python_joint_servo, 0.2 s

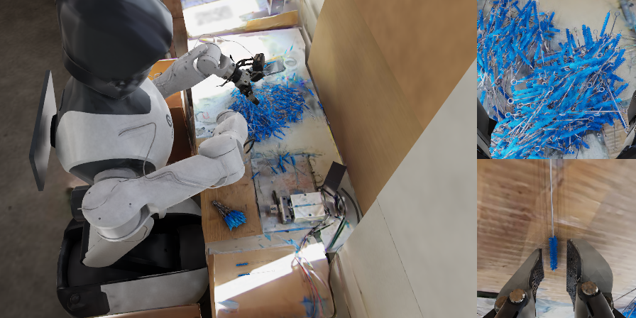R joints 5 -112 -43 -65 -111 -43 -28, 305 148 13, -3 7 -100, -34 94 8, 19. L joints 88 -75 -111 -118 58 -24 -65, 455 341 186, 78 -21 -59, -27 -96 -1, 120. Camera 239 -619 1202, 7 54 -84, 99 -13 0
right.servo_j([0.087, -1.958, -0.745, -1.127, -1.936, -0.743, -0.495])
right.gripper.move(0.019)
left.servo_j([1.542, -1.309, -1.929, -2.062, 1.014, -0.427, -1.128])
left.gripper.move(0.120)

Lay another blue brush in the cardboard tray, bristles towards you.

right.servo_j([0.085, -1.958, -0.745, -1.125, -1.936, -0.743, -0.495])
right.gripper.move(0.014)
